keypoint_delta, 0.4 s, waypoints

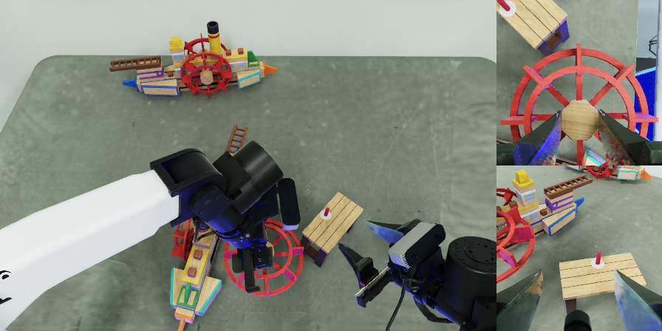R 175 543 238, -54 45 71, 80 0 60, 59. L 24 560 225, 36 93 3, 7 1 -100, 31. Camera 715, 0 82 57, 100 0 0

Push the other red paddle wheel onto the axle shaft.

R500500500496500497503500502 L511588500501498526507498464
